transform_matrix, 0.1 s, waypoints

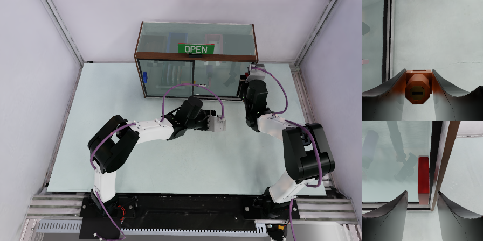R 478 -241 166, 98 -5 -20, -5 -100 0, 37. L 354 -89 90, 40 -75 -53, -80 -1 -60, 32. Camera -169 6 955, 51 2 -86, 2 -100 -2
right matrix: 0.203 -0.050 0.978 0.478 -0.011 -0.999 -0.049 -0.241 0.979 -0.001 -0.204 0.166; gripper: 0.037
left matrix: -0.443 -0.802 0.402 0.354 -0.662 -0.010 -0.750 -0.089 0.605 -0.598 -0.526 0.090; gripper: 0.032

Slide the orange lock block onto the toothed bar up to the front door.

right matrix: 0.177 -0.049 0.983 0.484 -0.011 -0.999 -0.048 -0.241 0.984 -0.002 -0.177 0.176; gripper: 0.036
left matrix: -0.635 -0.507 0.583 0.409 -0.656 -0.045 -0.753 -0.095 0.408 -0.861 -0.304 0.125; gripper: 0.000
